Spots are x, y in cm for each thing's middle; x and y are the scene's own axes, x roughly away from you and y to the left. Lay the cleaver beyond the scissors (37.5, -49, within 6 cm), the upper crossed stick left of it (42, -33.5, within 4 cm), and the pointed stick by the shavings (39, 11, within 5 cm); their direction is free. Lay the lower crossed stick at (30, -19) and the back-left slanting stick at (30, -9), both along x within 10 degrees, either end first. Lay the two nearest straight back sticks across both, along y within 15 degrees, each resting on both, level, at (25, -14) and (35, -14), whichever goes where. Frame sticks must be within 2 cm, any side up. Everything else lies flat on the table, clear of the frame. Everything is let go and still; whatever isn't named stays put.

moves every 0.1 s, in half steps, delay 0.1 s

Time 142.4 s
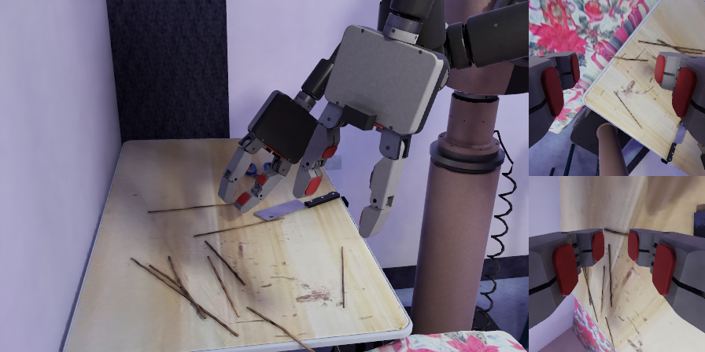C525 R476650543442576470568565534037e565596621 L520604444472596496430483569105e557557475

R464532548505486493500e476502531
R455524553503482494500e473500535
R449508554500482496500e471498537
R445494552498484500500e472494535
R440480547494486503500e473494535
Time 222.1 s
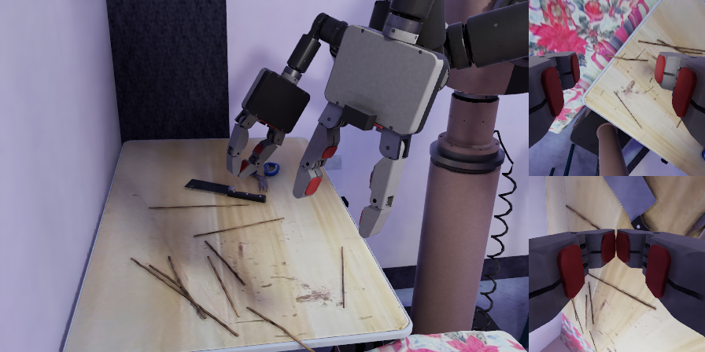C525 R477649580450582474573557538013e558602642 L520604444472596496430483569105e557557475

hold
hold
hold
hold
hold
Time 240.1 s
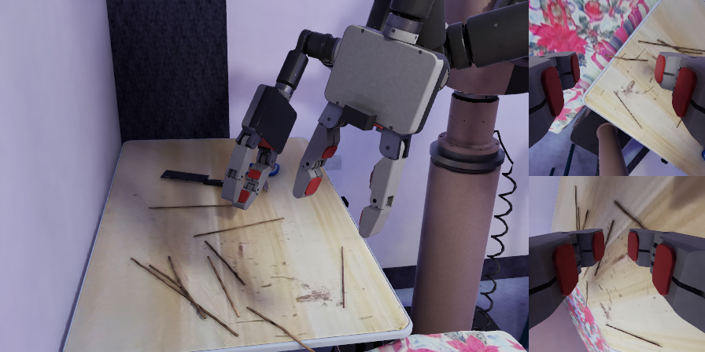C525 R478648540460574445543568560037e555597638 L520604444472596496430483569105e557557475

hold
hold
hold
hold
hold
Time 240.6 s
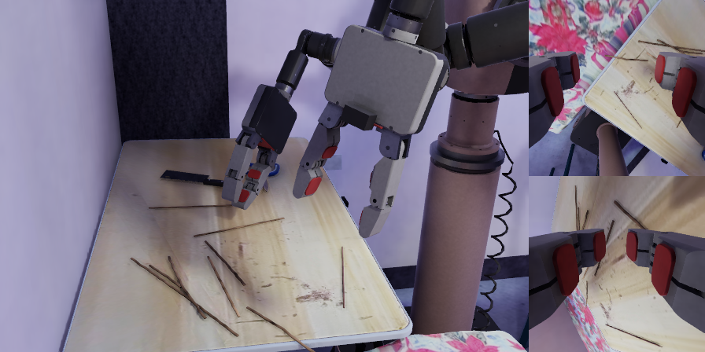C525 R478648540460574445543568560034e555597638 L520604444472596496430483569105e557557475

hold
hold
hold
hold
hold
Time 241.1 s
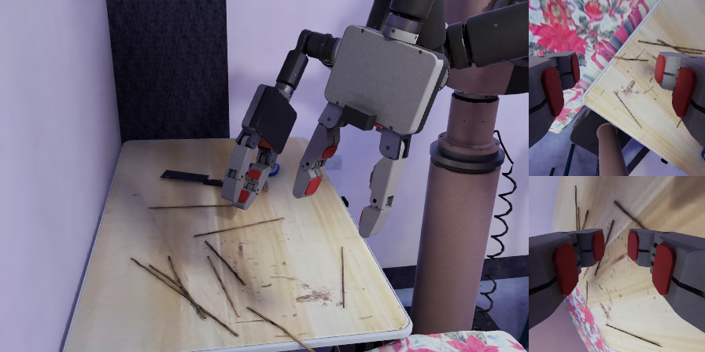C525 R478648540460574445543568560037e555597638 L520604444472596496430483569105e557557475

hold
hold
hold
hold
hold
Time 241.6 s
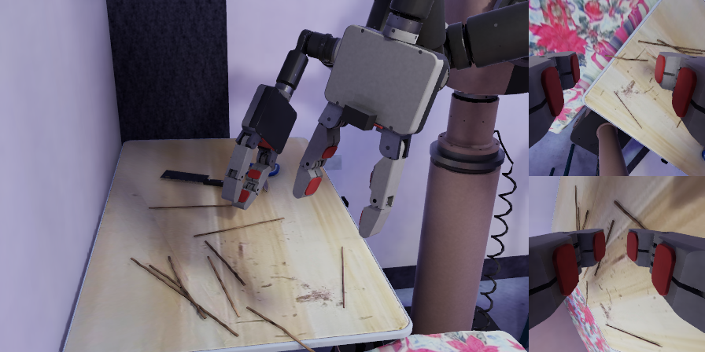C525 R478648540460574445543568560034e555597638 L520604444472596496430483569105e557557475

hold
hold
hold
hold
R500512500
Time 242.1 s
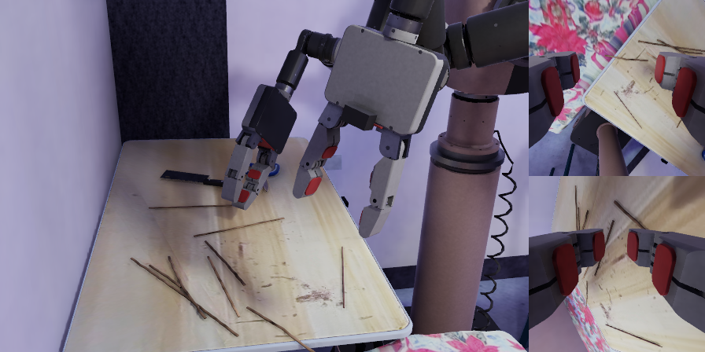C525 R478648540460574445543568560036e555598638 L520604444472596496430483569105e557557475

R502524502
R502528502
R502528502
R502528502
R502530502
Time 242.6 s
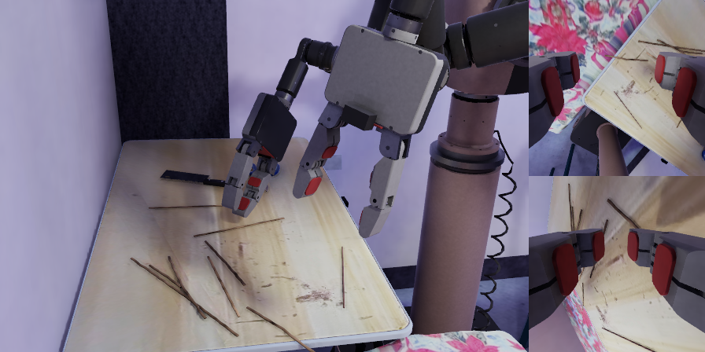C525 R478653539460573445543568559035e557599639 L520604444472596496430483569105e557557475

R500528502
R503526504
R505526507
R503516504
R502504502
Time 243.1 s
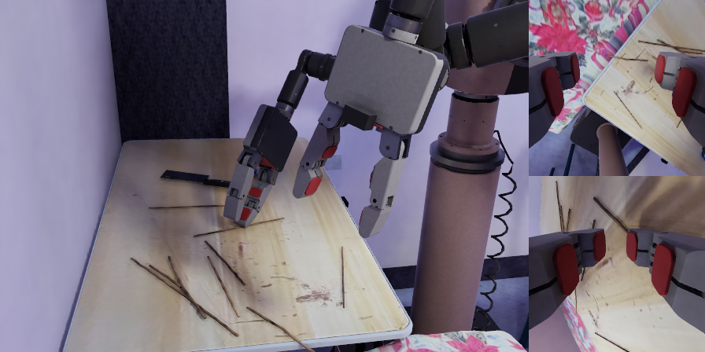C525 R479660540460573445543568559034e559601640 L520604444472596496430483569105e557557475

R512500503
R523500507
R515502506
R515502506
R523500507e527516497
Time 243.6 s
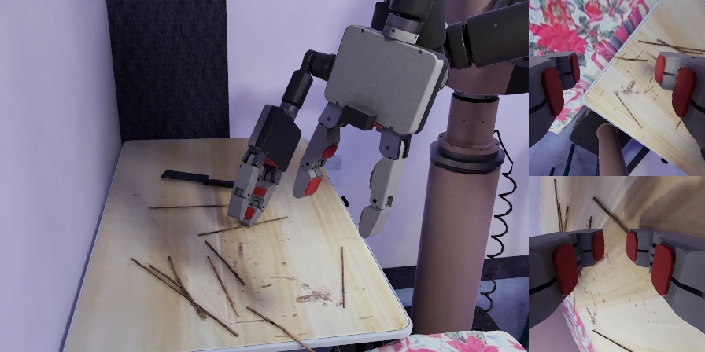C525 R482660542460573445543568559036e561603642 L520604444472596496430483569105e557557475

R529502508e533518496
R529502508
R529502508
R522502505
R520500504
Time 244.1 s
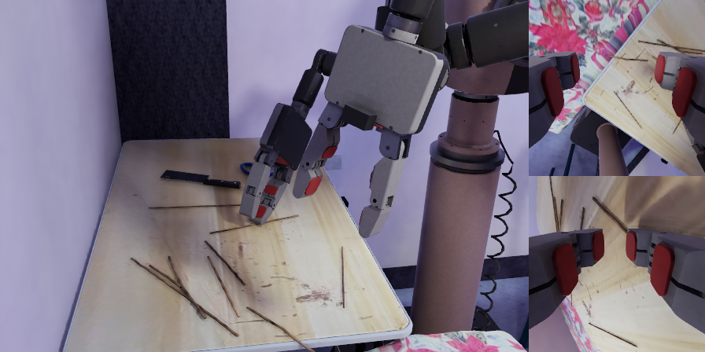C525 R488660544460573445543568559036e568607642 L520604444472596496430483569105e557557475

R525500507
R529502510e535514492
R527502509e540514489
R530500506
R522500505
